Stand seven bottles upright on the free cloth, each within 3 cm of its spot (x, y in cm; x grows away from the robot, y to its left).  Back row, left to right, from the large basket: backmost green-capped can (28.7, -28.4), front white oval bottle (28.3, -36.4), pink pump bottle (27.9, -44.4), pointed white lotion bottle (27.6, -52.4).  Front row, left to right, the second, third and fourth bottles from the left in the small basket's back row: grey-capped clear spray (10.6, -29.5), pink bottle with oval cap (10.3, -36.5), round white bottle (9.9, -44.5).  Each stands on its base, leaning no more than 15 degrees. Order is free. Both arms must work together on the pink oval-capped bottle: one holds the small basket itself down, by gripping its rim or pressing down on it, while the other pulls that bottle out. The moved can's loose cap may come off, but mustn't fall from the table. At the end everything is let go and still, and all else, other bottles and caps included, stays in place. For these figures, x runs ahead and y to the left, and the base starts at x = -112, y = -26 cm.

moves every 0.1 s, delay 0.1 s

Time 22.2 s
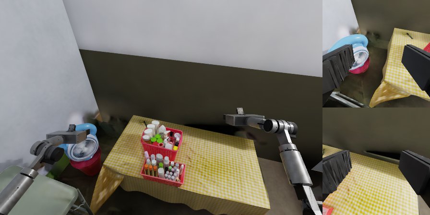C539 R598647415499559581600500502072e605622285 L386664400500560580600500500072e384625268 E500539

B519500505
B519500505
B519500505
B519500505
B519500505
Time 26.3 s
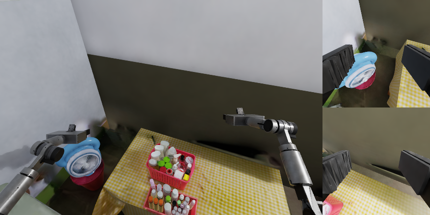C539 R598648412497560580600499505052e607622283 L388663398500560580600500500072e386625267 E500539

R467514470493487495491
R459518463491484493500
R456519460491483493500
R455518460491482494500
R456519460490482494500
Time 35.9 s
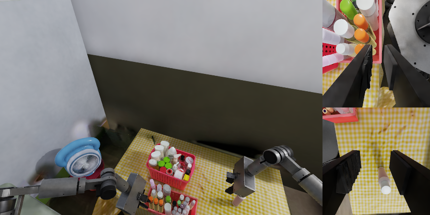C539 R577693338480597510539499592043e631619271 L483708323542591498470513406017e390615294 E500539

R440498505500503501500
R441497505500503502500
R442497505501503502500
R441498505501503501500
R440497505501503501500
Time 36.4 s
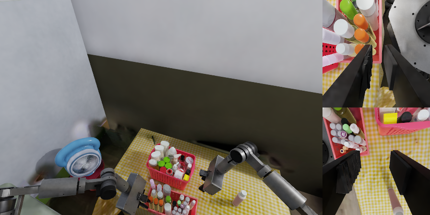C539 R546693340479597512545499589043e609623279 L483708323542591498470513406017e390615294 E500539

R442497504500504501500
R442498504500504501500
R443497504501503501500
R448497504501502501500
R459497503500502501500
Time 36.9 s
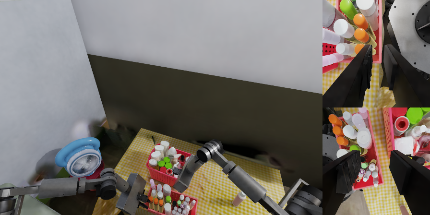C539 R516692342478597514552500586043e589622285 L483708323542591498470513406017e390615294 E500539

R472498502
R485499501e494495509
R496499500e502498507
hold
hold
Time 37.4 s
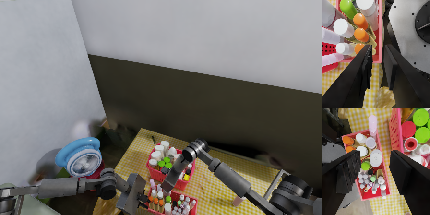C539 R508692342477596514552500585043e581619288 L483708323542591498470513406017e392615294 E500539

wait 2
R500511500 L506510499
R501523499 L512520498
R502527498 L511526496
R501526499 L506527498
R500521499e502498506 L503523499
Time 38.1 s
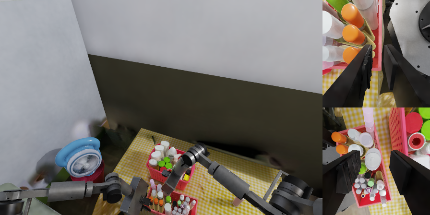C539 R509702342478596514553500585043e581619288 L485719322542591498470512405017e398616293 E500539

R500515499e503498507 L501518500
R501513500 L500515500
R501513501 L500514500
R500507500500500500479 L501507500500500500489e505497505
R501501500500500500479 L501501499500500500489e500497506
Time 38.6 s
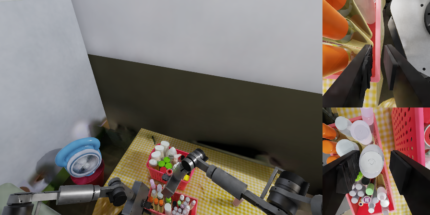C539 R509709342478597514553500585032e581618290 L486726322542591498470512405007e404617292 E500539

R500500500500500500491
R500500500500500500492
R500500500500500500492
L500499501501500500505
hold
hold
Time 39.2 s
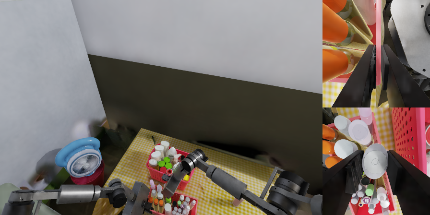C539 R509709342478596514553500585031e581618290 L486726322542591499471512405007e404616293 E500539

hold
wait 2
R500489500
R500479500
R500468501
R499458501
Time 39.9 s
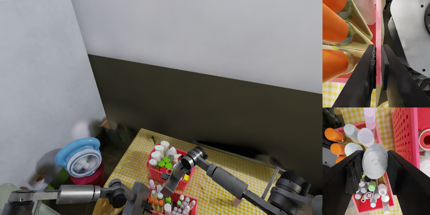C539 R508700341477597513552500585031e582618291 L486726322542591499470512405007e404616293 E500539

R499447502
R500440502e508494517
R506439503e511493520
R514440503
R536463503
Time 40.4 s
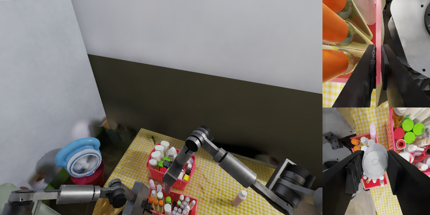C539 R512670341478597513552500585031e590617295 L486726322542591499470512405007e404616293 E500539

R554485503
R563496501
R565500501
R565504500
R565507500
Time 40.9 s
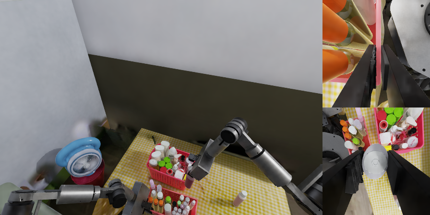C539 R543666342477596514552500585031e612618291 L486726322542591499470512405007e404616293 E500539

R562517500
R560526500
R555536498
R551541498
R549544497
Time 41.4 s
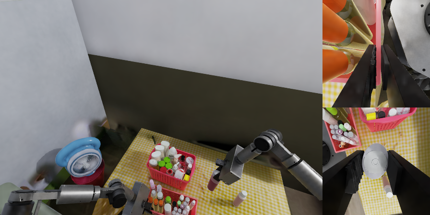C539 R572681343477596514552500585031e633617279 L486726322542591499470512405007e404616293 E500539

R548545498
R534548498
R521549498
R509537497
R501525498
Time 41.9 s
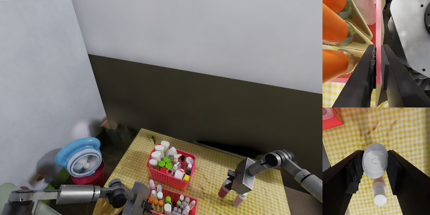C539 R588705343478597514553500585031e638616272 L486726322542591499470512405007e404616293 E500539

R499516499
R500510500
R500504500
hold
hold
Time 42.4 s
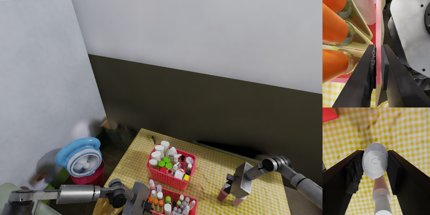C539 R588710343478597514553500585031e636617272 L486726322542591499470512405007e404616293 E500539

hold
R500500500501500500518 L500500500500500500514
R500500500500500500518 L500500500500500500510
R500500500500500500506
hold
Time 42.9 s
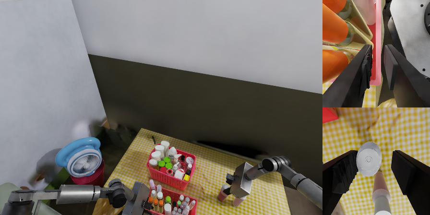C539 R588709343478596514553500585049e636617271 L486726322542591499470512405017e403616293 E500539

hold
hold
R500483500 L500483500
R499467500 L500466500
R492467497499508500489 L497451501
R486471494498516499489 L495440501
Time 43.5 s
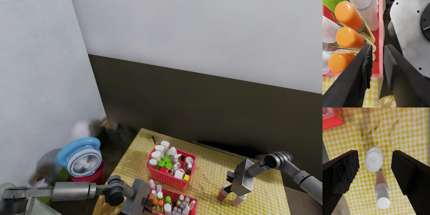C539 R587699343479597515557500582042e636617270 L486712322542591499470513405017e395614295 E500539

R480482491497523499500 L480443501500500500540
R477492490496529499500 L465449499500500500540
R474496489496530499500 L456457498500500500530
R472498489496529499500 L455463498500500500515
R472498488496529500500 L462471498
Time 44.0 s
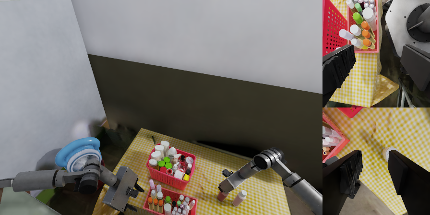C539 R575694336490598515591503541039e624622267 L469686321542591498469513406072e374609297 E500539

R472498489496529500500 L471481500
R472498489496530499500 L486491500
R472497489496529499500 L497497500
R471498488496529500500
R471498488496530500500
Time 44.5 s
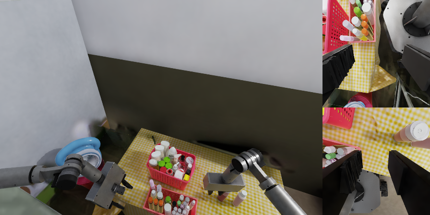C539 R561693330499599511599502484038e604626265 L462681320542591499470513406072e364605296 E500539

R473498488496528499500
R475498489496526499500
R485498494498513500500e491499506 Le501503496
R495499499e505500506 Le501503496
hold
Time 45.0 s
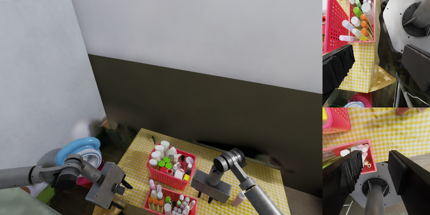C539 R551693325503600505588500452038e591626265 L462681320542591498470512405072e364606295 E500539

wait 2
B502504505
B504508511
B506512516
B507514518
B507515520
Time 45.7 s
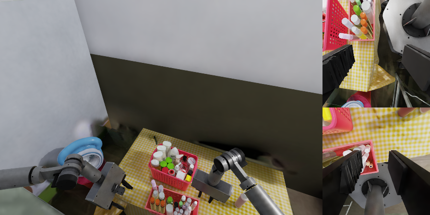C539 R549693326503600505588500453038e590626266 L460681320542591499471512405072e363606294 E500539

B507515520
B507515520
B508515520
B508515520
B508515520
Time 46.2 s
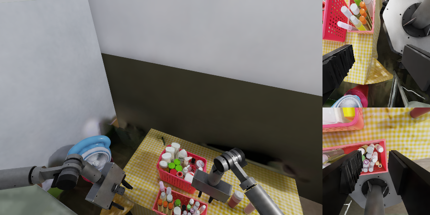C538 R550693325503600505588500452038e591626265 L461681319542591498471512405072e363606294 E500539

B508515520
B507514520
B507514520
B507514520
B507515520
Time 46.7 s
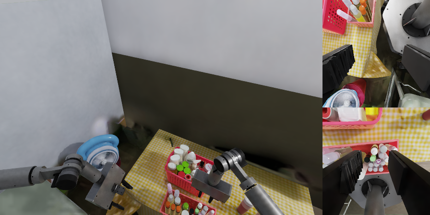C539 R548694324503600505588500452038e589627264 L459682319542591498471512405072e362608293 E500539

B508515520
B508515520
B507515520
B507515520
B507515520
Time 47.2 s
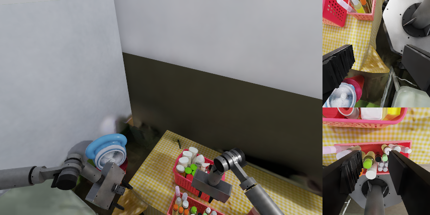C539 R548698327503600505588500453038e589631267 L459686321542591499471512405072e362611294 E500539

B507515520
B507515520
B507515520
B506516520
B506516520
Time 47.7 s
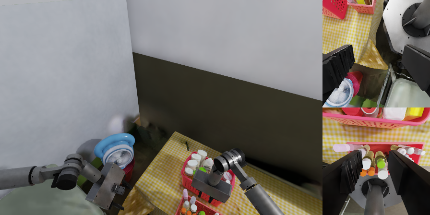C539 R546692321503600505588500452038e586625261 L457680316542591498470512405072e359606291 E500539

B506516520
B506516520
B505511514
B503507509
hold
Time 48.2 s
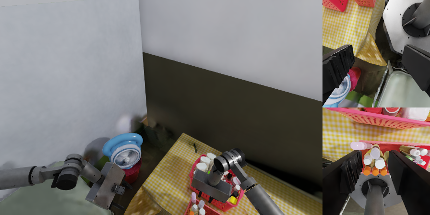C539 R554691322503600505588500452038e596624261 L465679316542591499471512405072e368604290 E500539

hold
hold
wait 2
R502512499
R504525497
R503530496
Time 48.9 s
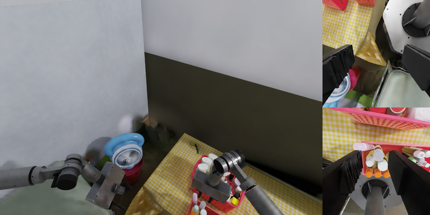C539 R551698323503600506587500450038e591626263 L460681319542591498469512406072e363606296 E500539

R502532497e512501507
R501525499e513501510
R501518499
R501515500
R500514500
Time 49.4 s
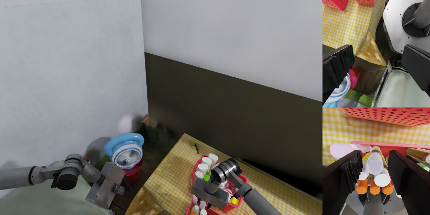C539 R552711323503600505587500450038e594627264 L460681319542591498469512406072e363606296 E500539

R500508500500501500477e505500506
R500502500500501500477e506500505
R501500501500500500492
R501500500500500500493
R500500500500500500493
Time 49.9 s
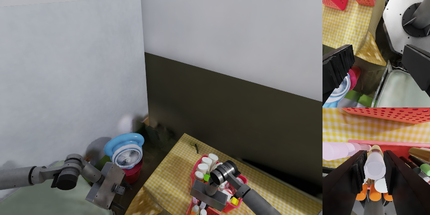C539 R551713322503600505587500450023e595627265 L460681319542591498469512406072e363606296 E500539

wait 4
R500490500500500500476
R500480500
R500467501
R500457501
R499448502e507499511
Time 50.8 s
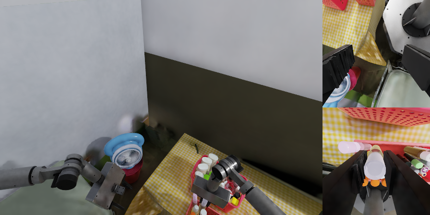C539 R551700322503600504587500450023e596626266 L460681319542591498469512406072e363606296 E500539

R499440502e505498517
R507439502501499500490
R513441500501498501490
R535464496501490500490
R554486492501482500490
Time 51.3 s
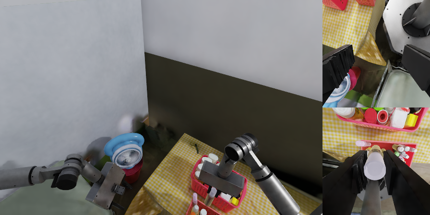C539 R558671321501600506590501457023e604625270 L460681319542591498469512406072e363606296 E500539

R561496488500482500490
R565500487500483499490
R562501498500483499490
R561501508500483499490
R565505504500483500490
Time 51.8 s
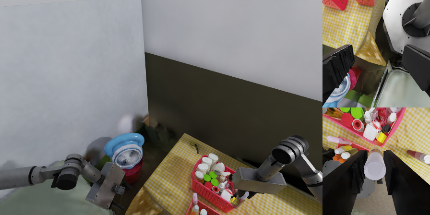C539 R591670319500600506600500491023e633618260 L461681319542591498469512406072e363606296 E500539

R568510495500482500490
R557527479500482498490
R544543464499483498490
R532552473498484499490
R526558485498485500490
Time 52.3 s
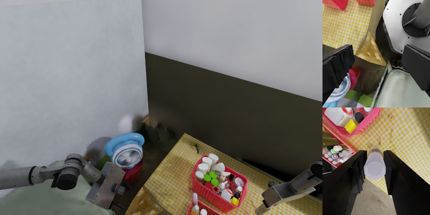C539 R618688310499600506597499525023e651606246 L461681320542591498468512406072e363606296 E500539

R515556494499490500490
R510554495499496499490e484514498
R504539497e484513499
R498524499
R499515500
